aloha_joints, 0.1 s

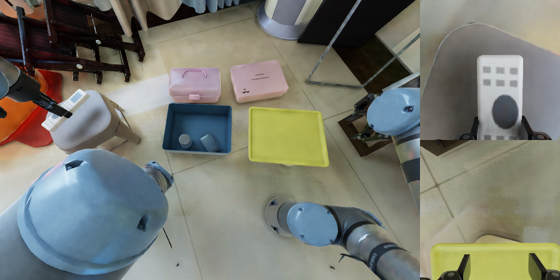R joints -95 -65 -120 -85 90 88, 295 -462 262, 0 0 -100, -100 6 0, 63. L joints -39 -75 -112 -82 90 264, 340 515 267, 0 0 -100, 54 84 0, 44. Camera 79 7 766, 31 1 -95, 1 -100 0
[-0.673, -1.316, -1.963, -1.436, 1.569, 4.601, 0.50, -1.664, -1.130, -2.096, -1.482, 1.570, 1.538, 0.72]

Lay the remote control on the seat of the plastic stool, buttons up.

[-0.672, -1.312, -1.987, -1.417, 1.569, 4.604, 0.05, -1.664, -1.130, -2.096, -1.482, 1.570, 1.538, 0.72]
